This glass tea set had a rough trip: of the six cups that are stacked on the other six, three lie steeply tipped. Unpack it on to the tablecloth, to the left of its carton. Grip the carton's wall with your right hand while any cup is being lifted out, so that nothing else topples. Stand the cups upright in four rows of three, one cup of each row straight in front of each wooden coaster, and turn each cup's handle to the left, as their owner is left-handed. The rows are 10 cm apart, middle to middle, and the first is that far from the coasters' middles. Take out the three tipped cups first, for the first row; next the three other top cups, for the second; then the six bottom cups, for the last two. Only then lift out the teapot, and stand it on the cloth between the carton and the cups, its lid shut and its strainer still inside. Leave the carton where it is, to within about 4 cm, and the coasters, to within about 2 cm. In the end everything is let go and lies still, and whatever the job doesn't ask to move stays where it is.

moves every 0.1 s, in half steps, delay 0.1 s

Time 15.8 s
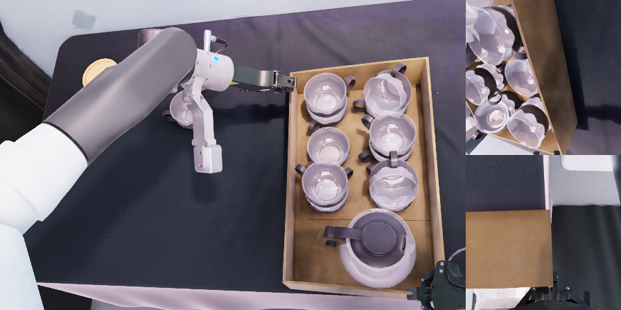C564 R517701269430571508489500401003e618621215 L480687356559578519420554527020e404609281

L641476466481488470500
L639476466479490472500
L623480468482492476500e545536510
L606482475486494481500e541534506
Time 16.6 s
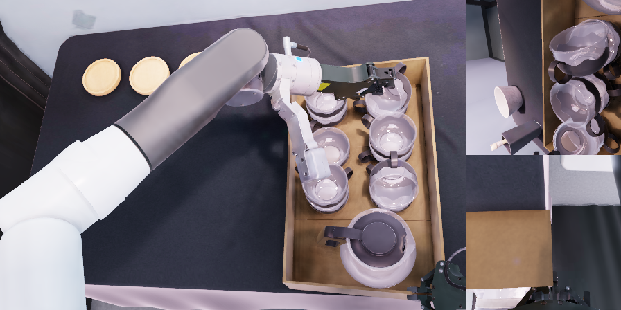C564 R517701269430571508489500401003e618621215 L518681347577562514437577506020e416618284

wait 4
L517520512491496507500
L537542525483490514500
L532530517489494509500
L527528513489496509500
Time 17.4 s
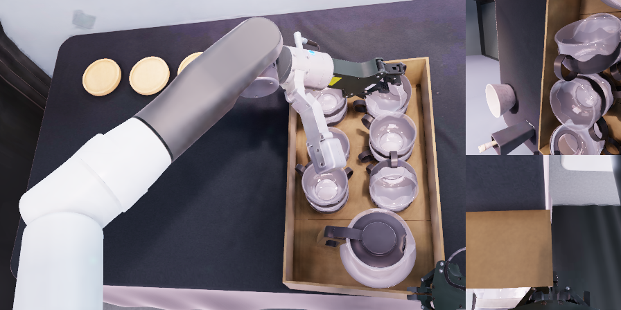C564 R517701269430571508489500401003e618621215 L522685350573567512433574499020e424619285

L526538522485492512500
L534534517493494507500
L523526512
L511520509
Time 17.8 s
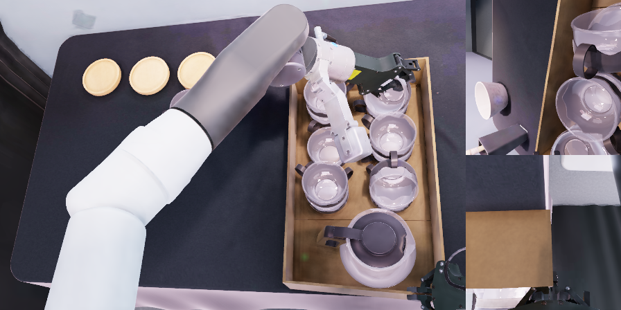C564 R517701269430571508489500401003e618621215 L527691354570571511430571491020e437621286

L509516507
L506510503498500502480
L502504500498500502480
L500500500500500500490
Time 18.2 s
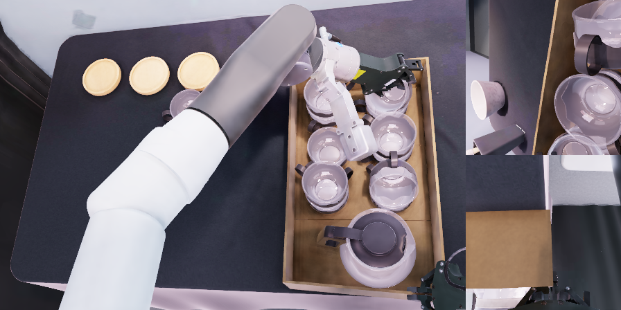C564 R517701269430571508489500401003e618621215 L528693355569571511429570491009e442622286

hold
hold
hold
L500486498
L500468498
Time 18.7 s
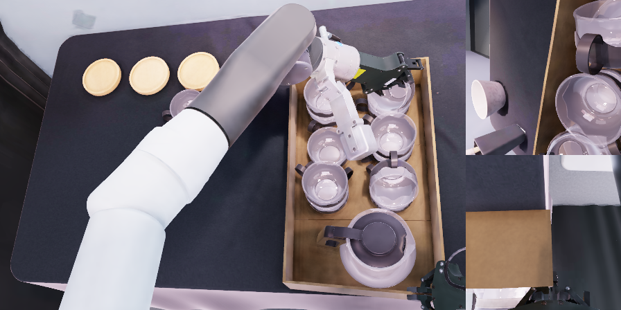C564 R517701269430571508489500401003e618621215 L528693355569571511429570490005e441621286

L500438500500498500497
L500416504500496500497
L502440504
L502474504
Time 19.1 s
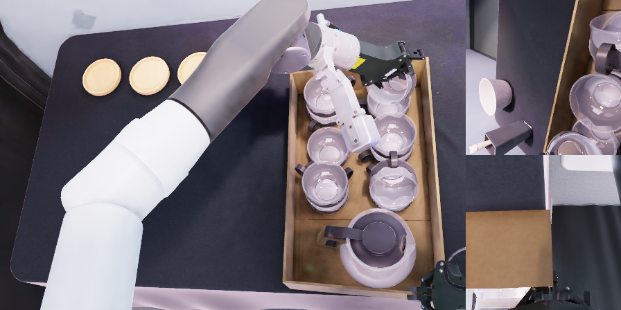C564 R517701269430571508489500401003e618621215 L528683354568572511429569489005e436618287

hold
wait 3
L471484507497478488497
L443472514494456477497
L415472512491446471497
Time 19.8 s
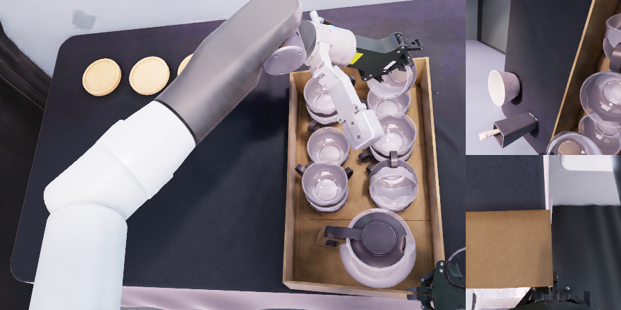C564 R517701269430571508489500401003e618621215 L525679356571568519435573481005e428618286

L416472504491446469497
L418476502491446469497
L418480502491446469497
L420490502491446467497
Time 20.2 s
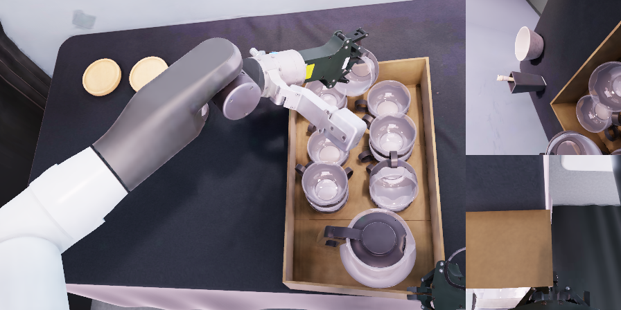C564 R517701269430571508489500401003e618621215 L508673359571554545466582455005e405623277

L418496504493446467497
L420504504493446467497
L420506504493446467497
L422510504493446467497
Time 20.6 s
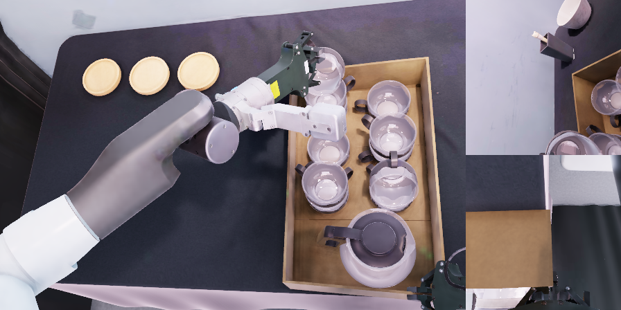C564 R517701269430571508489500401003e618621215 L491671362559540570508583445004e393630266

L420512504493446467497
L420518504493446467497
L420520506495446466498e509562449
L422524506494446464498e521568452
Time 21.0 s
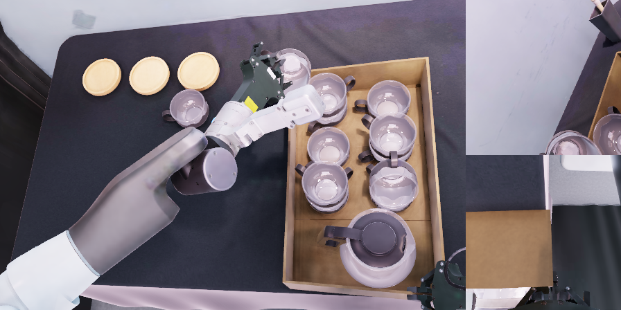C564 R517701269430571508489500401003e618621215 L474673364536531588548575454004e391639257

L424528504494446462498
L422528506494446464498
L420528508494444464497
L420528508496444464498
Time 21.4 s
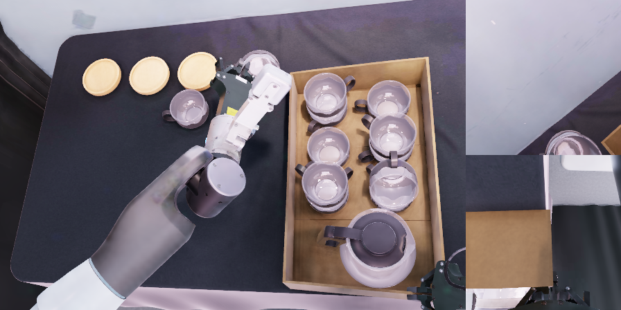C564 R517701269430571508489500401003e618621215 L457677365507528596579557478004e397651249

L422530508496444464498
L420530508496444464497
L420528508496444462498
L421528510496444462498
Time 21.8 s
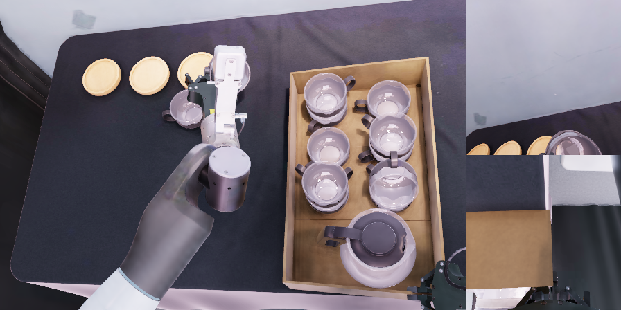C564 R517701269430571508489500401003e618621215 L441682367476533591593534512004e409660245

L419526510498444464497
L421524510498444464498
L421524510498444464498
L423524510499444466497
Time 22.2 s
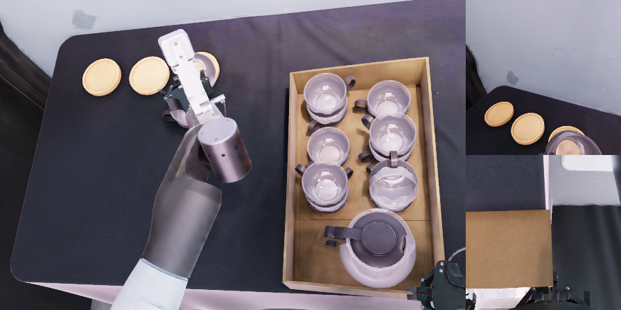C564 R517701269430571508489500401003e618621215 L424688368452544576587511549004e423663248

L423526510499442466497e569480551
L426528507499442466497e562468560
L432534503498442464497
L438534498497442466497
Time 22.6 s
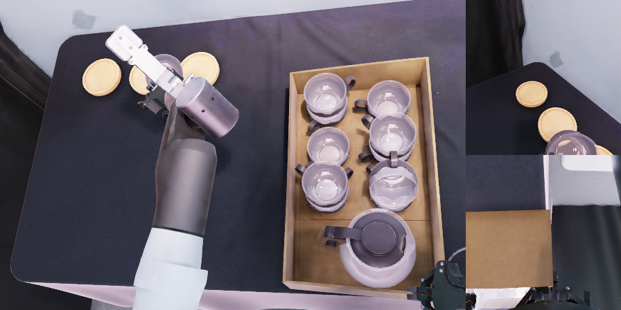C564 R517701269430571508489500401003e618621215 L408694369437558552560494580004e434659259

L441534492493442469497
L452532487491446469497
L460530482491448469497
L473530467493452469497
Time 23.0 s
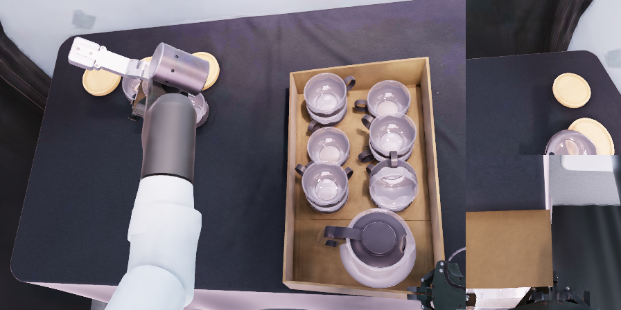C564 R517701269430571508489500401003e618621215 L396702367437574522521489597004e437646273

L481530454493458469497
L492530461496476480497
L497526470497492492497
L504524483
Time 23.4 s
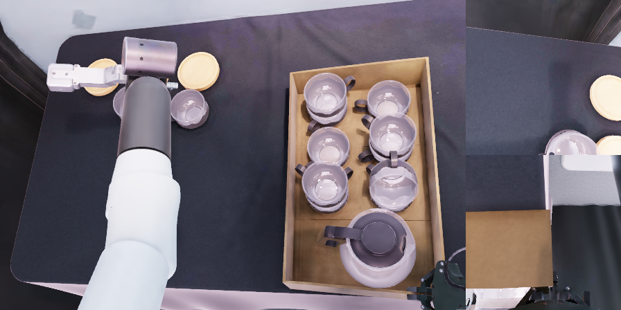C564 R517701269430571508489500401003e618621215 L392707359447584506496491600004e434637279

L505524491
L504512500
L504504500
L502504498
